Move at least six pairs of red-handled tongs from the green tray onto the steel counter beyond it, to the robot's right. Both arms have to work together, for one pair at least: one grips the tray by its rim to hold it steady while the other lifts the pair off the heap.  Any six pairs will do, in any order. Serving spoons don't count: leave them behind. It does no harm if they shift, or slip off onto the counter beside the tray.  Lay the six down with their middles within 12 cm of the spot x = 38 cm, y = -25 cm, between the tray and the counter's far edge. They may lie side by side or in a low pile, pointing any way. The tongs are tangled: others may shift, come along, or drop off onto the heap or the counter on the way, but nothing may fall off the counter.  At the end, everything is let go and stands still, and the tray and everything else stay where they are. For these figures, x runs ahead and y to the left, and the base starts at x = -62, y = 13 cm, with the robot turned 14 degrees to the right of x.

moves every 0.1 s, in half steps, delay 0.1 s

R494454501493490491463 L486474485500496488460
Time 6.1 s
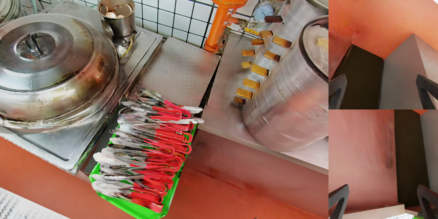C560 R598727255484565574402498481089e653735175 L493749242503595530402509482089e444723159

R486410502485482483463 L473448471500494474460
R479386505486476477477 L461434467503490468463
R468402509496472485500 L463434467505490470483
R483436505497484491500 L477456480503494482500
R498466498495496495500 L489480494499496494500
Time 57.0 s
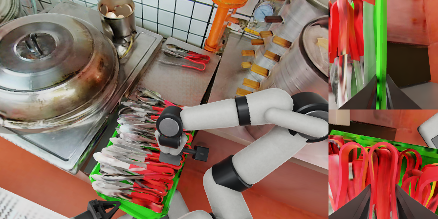C560 R523670312520592533481537409031e580585299 L476693267576544547478587455010e465680170

R496500498499502502470
R496500498497502501470
R494478490
R488456483
R487414485501502503490
R489386495503504504490
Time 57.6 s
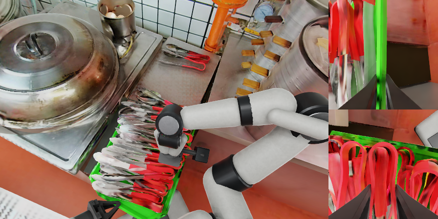C560 R522660309521593532480536409031e581581296 L476693267576544547478587455010e465680170

R497384521502506505490
R504394542502506505490
R502440528
R497478510
hold
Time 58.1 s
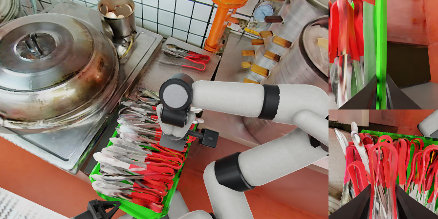C560 R522643314519593532477536410031e582575290 L476693267576544547478587455010e465680170

hold
hold
R498500530503504504490
R498500562504508504490
R499502575504512506490
R501502547504508502490
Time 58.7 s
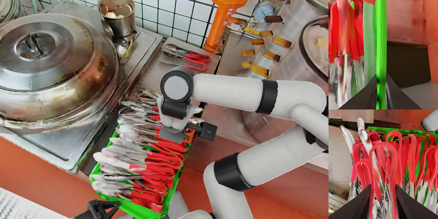C560 R521643324518593533471537412031e582578293 L476693267576544547478587455010e465680170

R501502547504508502490
R499498564505508503490
R501500579506512505490
R501504547504508502490
R501502547504506502490e490504511
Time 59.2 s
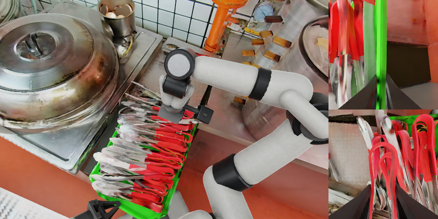C560 R521644338517592535463539416031e580583299 L476693267576544547478587455010e465680170

R502500563505508503490e487508513
R499500573505512507490
R500506545503508504490
R503508544501506503490
R504506560504508504490
